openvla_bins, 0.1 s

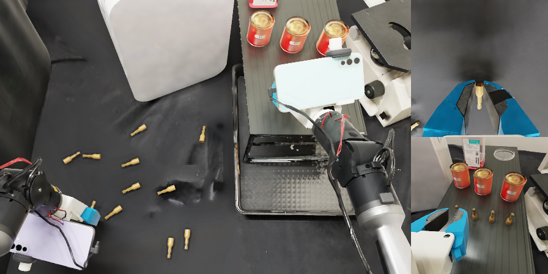R 170 -117 783, -14 -52 84, 99 -9 10, 18. L -271 185 846, 1 35 94, -96 -25 11, 11. Camera 886, 2 -40 -92

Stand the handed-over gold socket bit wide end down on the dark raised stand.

124 134 124 126 121 126 49 137 123 122 136 136 132 0
